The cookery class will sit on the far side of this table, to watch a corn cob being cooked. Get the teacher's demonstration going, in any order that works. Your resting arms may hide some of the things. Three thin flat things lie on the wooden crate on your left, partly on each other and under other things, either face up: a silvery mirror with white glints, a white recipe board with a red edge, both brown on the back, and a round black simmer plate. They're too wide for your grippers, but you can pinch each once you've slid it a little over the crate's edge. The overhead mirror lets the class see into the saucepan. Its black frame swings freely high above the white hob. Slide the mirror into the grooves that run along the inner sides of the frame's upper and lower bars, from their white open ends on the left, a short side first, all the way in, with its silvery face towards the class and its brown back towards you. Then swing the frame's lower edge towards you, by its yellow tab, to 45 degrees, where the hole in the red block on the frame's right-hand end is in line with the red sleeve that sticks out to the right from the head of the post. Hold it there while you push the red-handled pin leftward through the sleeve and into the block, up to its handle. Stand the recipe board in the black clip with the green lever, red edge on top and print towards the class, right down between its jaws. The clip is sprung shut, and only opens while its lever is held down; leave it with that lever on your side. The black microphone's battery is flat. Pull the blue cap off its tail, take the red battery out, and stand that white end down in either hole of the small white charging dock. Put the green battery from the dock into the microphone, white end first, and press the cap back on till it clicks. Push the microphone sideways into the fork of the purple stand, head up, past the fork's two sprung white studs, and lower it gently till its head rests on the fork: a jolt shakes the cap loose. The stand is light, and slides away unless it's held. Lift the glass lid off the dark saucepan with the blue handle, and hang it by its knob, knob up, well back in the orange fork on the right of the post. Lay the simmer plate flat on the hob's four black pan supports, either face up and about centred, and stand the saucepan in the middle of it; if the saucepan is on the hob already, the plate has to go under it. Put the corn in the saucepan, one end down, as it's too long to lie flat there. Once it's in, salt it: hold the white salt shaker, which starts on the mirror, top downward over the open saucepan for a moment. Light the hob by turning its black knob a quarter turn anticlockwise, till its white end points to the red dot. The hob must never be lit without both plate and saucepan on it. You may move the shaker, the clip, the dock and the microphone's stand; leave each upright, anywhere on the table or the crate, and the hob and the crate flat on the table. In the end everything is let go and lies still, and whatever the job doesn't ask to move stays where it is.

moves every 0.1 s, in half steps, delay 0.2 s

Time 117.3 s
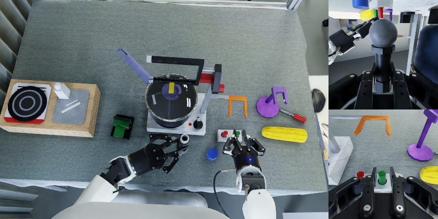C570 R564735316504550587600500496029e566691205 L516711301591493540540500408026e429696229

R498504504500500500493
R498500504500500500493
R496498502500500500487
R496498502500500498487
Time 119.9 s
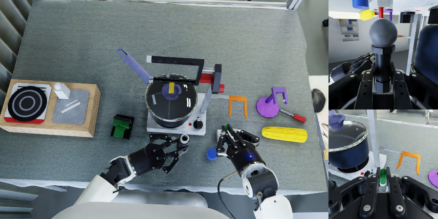C570 R545705311474550582595500530015e577686203 L516711301591493540540500408026e429696229

R431438481502462500490
R433438483504462500490
R433438483504462500490
R431438481502464498490
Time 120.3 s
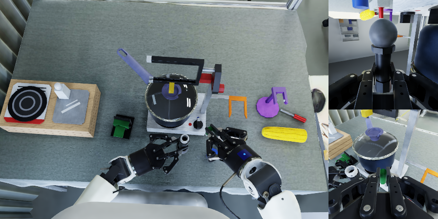C570 R530693307452550572583501555015e582683210 L516711301591493540540500408026e429696229

R441444485504468498490
R452452490504472500490
R470474493502482500490
R482486497502490500490
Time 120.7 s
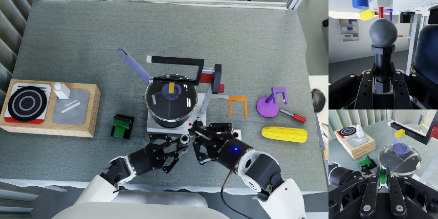C570 R517682303435550558567501574015e585682220 L516711301591493540540500408026e429696229

R490502496
R492508498500496500490
R496512500
R498514500
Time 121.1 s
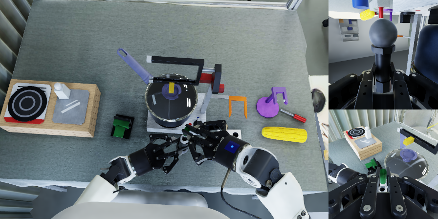C570 R513680302431549554562500579015e585681224 L516711301591493540540500408026e429696229

R500518500
R500518498
R500518498
R500512498
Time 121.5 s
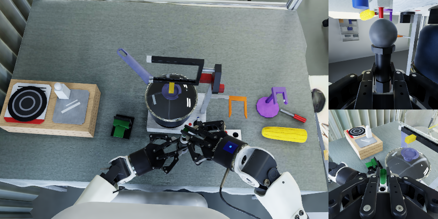C570 R513683302431549553561500579015e585682223 L516711301591493540540500408026e429696229

R500506498
Re492506496
Re492506496
hold
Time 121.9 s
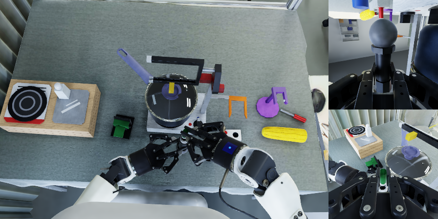C570 R513684302431549553561500579015e584682222 L516711301591493540540500408026e429696229

hold
hold
R502506498
R504508496502500500490
R504508496
